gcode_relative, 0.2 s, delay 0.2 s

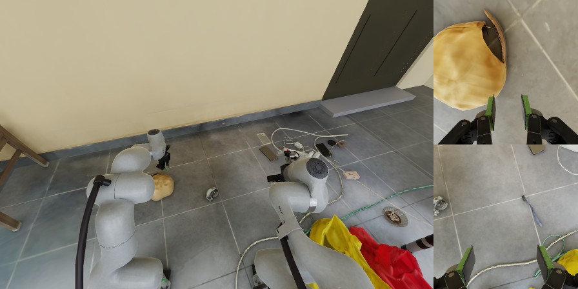R 347 -360 399, 46 -1 -89, 2 -100 2, 88. L 656 308 137, 1 2 -100, 92 -40 0, 40. Camera -123 -32 1154, 70 -3 -72, -5 -100 -1

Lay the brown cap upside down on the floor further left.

T2 G91 G1 X1.4 Y32.3 Z-2.0 A-0.1 B0.2 C9.1 S40.3
